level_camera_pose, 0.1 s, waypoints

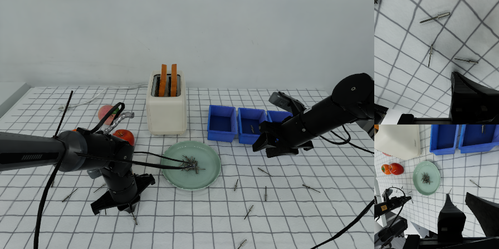R 199 378 330, -43 87 22, 90 44 2, 37. L -137 501 235, -1 100 -1, 83 1 55, 1. Camera 513, 1 67 74, 100 -2 0
R550595333457587522590544502037 L466625309499600499583501555001

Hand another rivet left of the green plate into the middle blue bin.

R543594312439578516579562497038 L468620308499600497583502556000
